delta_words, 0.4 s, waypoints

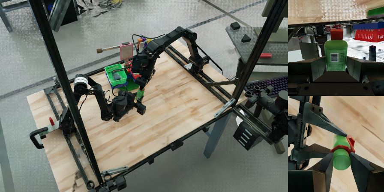R -10 882 867, -26 94 -21, 33 29 90, 22. L -27 937 853, 61 7 79, -78 -9 61, 38. Camera 1036, 0 74 67, 100 0 0

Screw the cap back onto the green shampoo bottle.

R right 0 tipaway 0 close 22 L left 2 down 7 near 2 tipaway 0 close 38
